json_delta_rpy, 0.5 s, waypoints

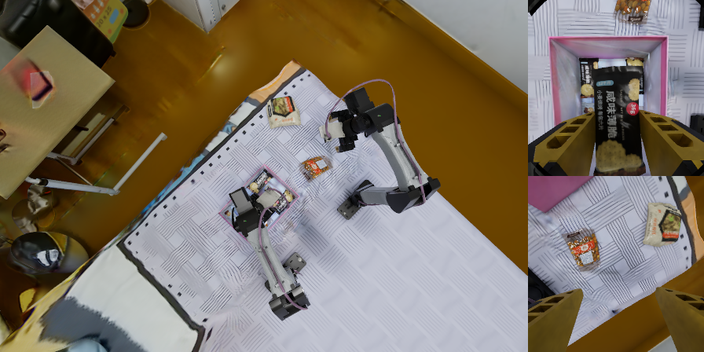R 282 -293 219, 24 14 -96, 85 -51 14, 93. L 283 84 155, -1 -38 -93, -100 -6 3, 50. Camera 281 84 1085, 9 -8 -99, -70 -71 0

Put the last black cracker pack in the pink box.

{"right": {"position": {"x": -22.0, "y": -52.2, "z": 11.2}, "rotation": {"roll": 6.5, "pitch": 2.7, "yaw": -3.6}, "grip": 1.00}, "left": {"position": {"x": 15.2, "y": -39.2, "z": 3.0}, "rotation": {"roll": -2.5, "pitch": -1.2, "yaw": -1.1}, "grip": 0.49}}
